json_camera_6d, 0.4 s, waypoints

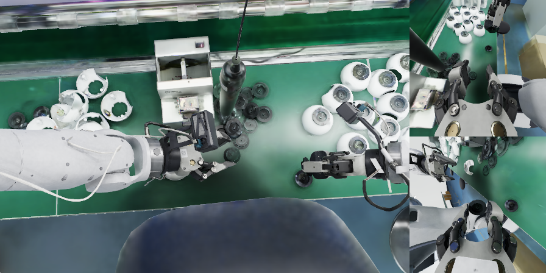R 218 61 778, -84 7 54, 54 -4 84, 40. L 46 35 771, 90 -4 43, 18 94 -29, 36. Camera 904, 0 -21 -98
{"right": {"position": [0.218, 0.061, 0.778], "rotation": [-0.080, -0.997, 0.009, 0.536, -0.035, 0.843], "gripper": 0.040}, "left": {"position": [0.046, 0.035, 0.771], "rotation": [0.391, -0.343, -0.854, 0.184, 0.938, -0.293], "gripper": 0.036}}

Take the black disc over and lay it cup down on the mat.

{"right": {"position": [0.263, 0.069, 0.806], "rotation": [-0.334, -0.939, -0.088, 0.757, -0.322, 0.568], "gripper": 0.029}, "left": {"position": [0.047, 0.037, 0.801], "rotation": [0.610, -0.411, -0.677, 0.298, 0.911, -0.284], "gripper": 0.037}}
